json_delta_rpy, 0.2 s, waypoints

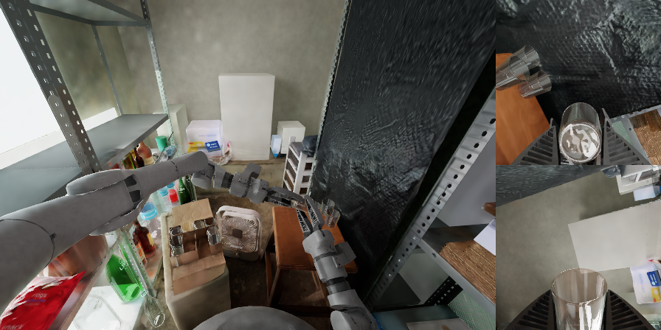R 534 -174 171, 93 18 31, 25 27 -93, 54. L 536 -144 180, -9 -95 -30, -44 -23 87, 47. Base. Camera 38 25 621, 86 0 -50, 0 -100 0

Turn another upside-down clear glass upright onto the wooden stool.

{"right": {"position": {"x": -0.2, "y": -1.6, "z": -0.7}, "grip": 0.36}, "left": {"position": {"x": -0.4, "y": 0.1, "z": 0.6}, "rotation": {"roll": -0.1, "pitch": 0.1, "yaw": -0.2}, "grip": 0.50}}
